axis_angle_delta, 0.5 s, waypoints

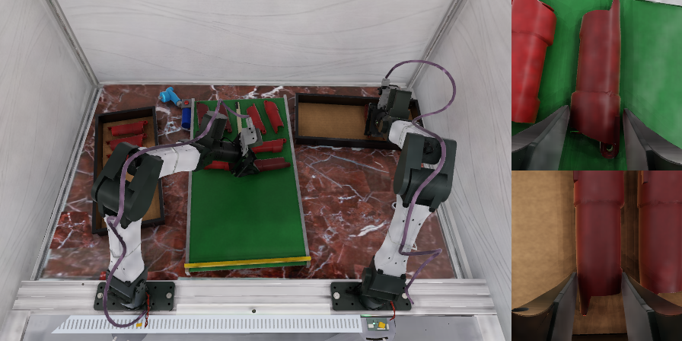R 527 -398 35, 72 -7 -69, -9 -100 0, 36. L 371 -6 61, 15 -87 -47, -98 -18 2, 42. Camera -182 6 952, 51 -1 -86, 0 -100 1

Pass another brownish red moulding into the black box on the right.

right position: -0.1 0.0 1.5; rotation: 0.17 0.99 0.02 0.5; gripper: 5.1
left position: -0.1 0.0 1.7; rotation: -0.05 -0.01 -1.00 0.5; gripper: 1.6
